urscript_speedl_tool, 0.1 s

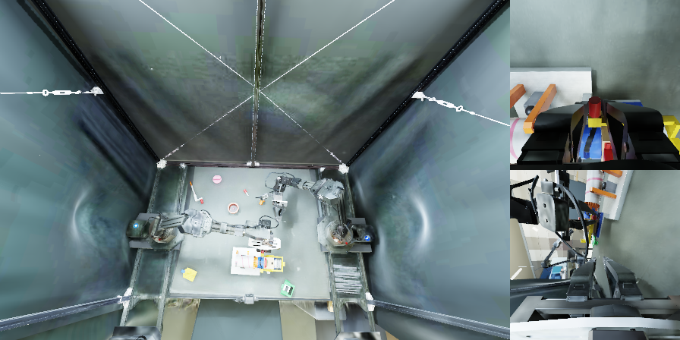R 159 1136 256, -13 29 -95, -15 94 31, 12. L 75 1157 99, -1 99 -16, 100 0 -7, 13. Camera 1252, 3 90 43, 100 -3 0

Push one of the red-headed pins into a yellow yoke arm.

speedl(in_tool([0.000, 0.000, 0.000, 0.00, 0.00, 0.00]), a=5) # right
rq_move(211) # right
speedl(in_tool([0.004, -0.010, -0.002, 0.00, 0.00, 0.00]), a=5) # left
rq_move(255) # left
